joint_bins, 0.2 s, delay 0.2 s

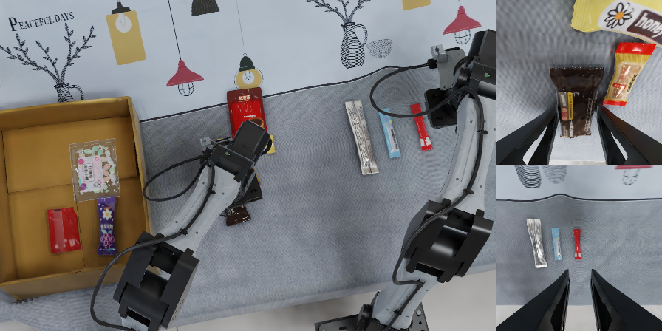R joints -30 114 107 -75 -5 -30, 363 -424 148, 17 0 -99, 0 -100 0, 32. L joints -39 121 88 -57 0 -46, 308 -18 13, 0 0 -100, 12 -99 0, 56. Camera 32 3 1419, 23 -4 -97, -19 -98 0

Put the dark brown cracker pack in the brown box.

128 128 128 128 128 128 84 128 128 128 128 128 128 120
